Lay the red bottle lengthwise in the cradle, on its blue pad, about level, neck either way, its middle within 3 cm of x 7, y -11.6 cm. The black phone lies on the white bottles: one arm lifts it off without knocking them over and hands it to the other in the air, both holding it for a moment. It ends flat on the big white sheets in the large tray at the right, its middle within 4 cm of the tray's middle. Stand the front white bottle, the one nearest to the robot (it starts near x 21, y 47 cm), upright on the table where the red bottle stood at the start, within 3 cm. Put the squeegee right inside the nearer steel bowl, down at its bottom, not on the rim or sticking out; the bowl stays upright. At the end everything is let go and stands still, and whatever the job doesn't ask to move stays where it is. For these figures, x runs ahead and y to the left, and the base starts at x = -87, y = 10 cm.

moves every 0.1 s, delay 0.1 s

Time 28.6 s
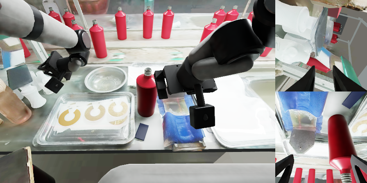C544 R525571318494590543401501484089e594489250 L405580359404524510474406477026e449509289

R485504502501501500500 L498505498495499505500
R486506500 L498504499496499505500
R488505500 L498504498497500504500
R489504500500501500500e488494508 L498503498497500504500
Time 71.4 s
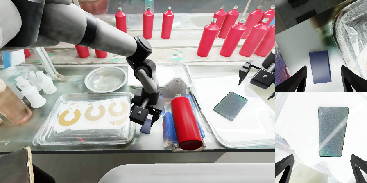C544 R601587333500600499436500577089e602499256 L506610316487596474408498540050e458511295

L503502501504498497500
L502503502505497497500
L503503502505497497500
L503502503504498497500
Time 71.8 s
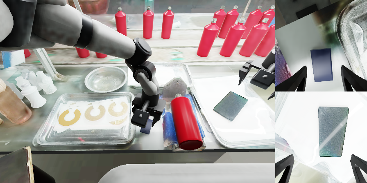C544 R601587333500600499436500577089e602499256 L507611317491597479407499537050e456511294

L502502503504498498500
L502502502504498498500
L502502502504498497500
L501503502504498497500
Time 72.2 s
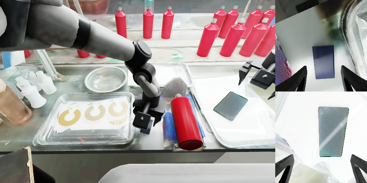C544 R601587333500600499436500577089e602499256 L508612318493599485406499535050e454511294

L501503502504498498500
L502503501504498498500
L502503501504498498500
L500502501502499498500
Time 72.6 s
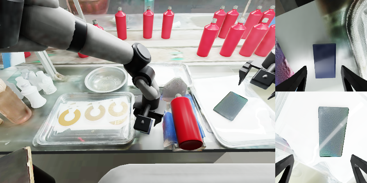C544 R601587333500600499436500577089e602499256 L509614318495599490405499532050e453511293

L500502501
L501503501501499498500
L501504501
L501504501
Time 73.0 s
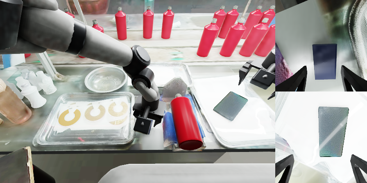C544 R601587333500600499436500577089e602499256 L509615319496600491405499531050e452511293

L501503500501500499500
L501504500
L501504500
L501505499
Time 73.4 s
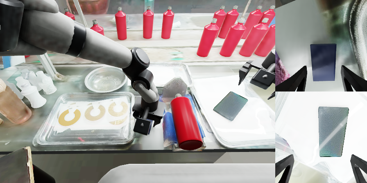C544 R601587333500600499436500577089e602499256 L508617319496600492405499530050e452512293

L501504500
L502503500
L502504499
L502505500
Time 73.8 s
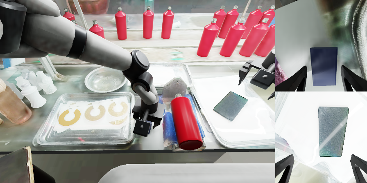C544 R601587333500600499436500577089e602499256 L509618319496600492405499531050e452513294

L500500500500500500500
hold
L500499500
L500499500
hold
L500499500
L500498500
L500499500500500500460
L499499499500500500460
L499499500500500500463
